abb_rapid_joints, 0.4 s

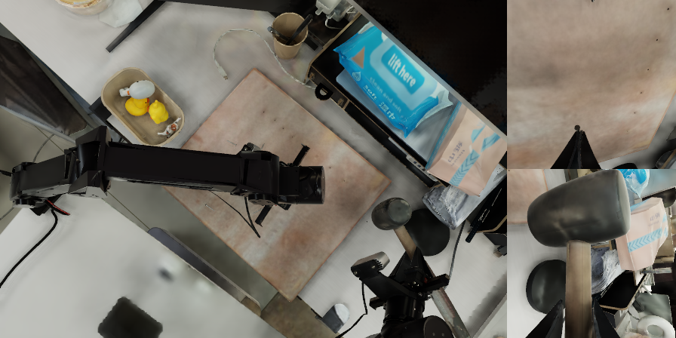R joints -21 70 37 0 -32 -89, 365 -344 147, 83 24 -50, 55 -21 81, 20. L joints -52 132 117 -59 -10 -146, 336 -93 70, 27 -12 -96, 96 9 26, 1. Camera 180 -122 1022, 14 11 -98, 64 -77 0
T_ROB_R: MoveAbsJ [-21.0,70.0,36.9,0.1,-31.8,-88.7], vmax, fine, tool0;
T_ROB_R: g_MoveTo 20.3;
T_ROB_L: MoveAbsJ [-52.4,132.3,117.5,-58.9,-10.1,-146.2], vmax, fine, tool0;
T_ROB_L: g_MoveTo 0.6;

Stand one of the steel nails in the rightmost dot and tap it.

T_ROB_R: g_MoveTo 0.0;
T_ROB_L: MoveAbsJ [-54.6,134.1,117.6,-55.7,-19.6,-130.9], vmax, fine, tool0;
T_ROB_L: g_MoveTo 0.0;
